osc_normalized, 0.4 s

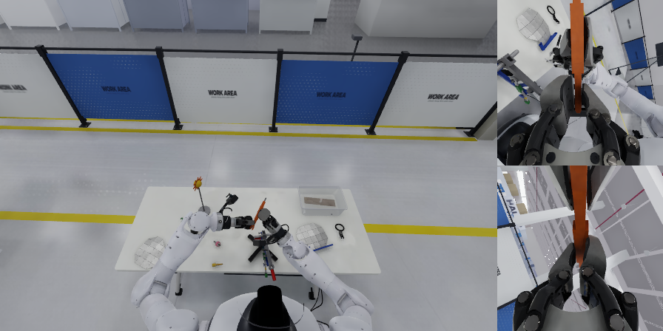R 494 3 413, 47 69 55, -39 -39 83, 14. L 444 37 406, 23 -91 -34, -41 -41 82, 9. Camera -101 44 1323, 70 2 -71, 3 -100 0

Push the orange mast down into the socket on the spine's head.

[-0.015, 0.015, -0.005, -0.007, -0.002, 0.014, 1.00, 0.002, -0.002, 0.000, -0.002, 0.004, -0.004, 0.61]
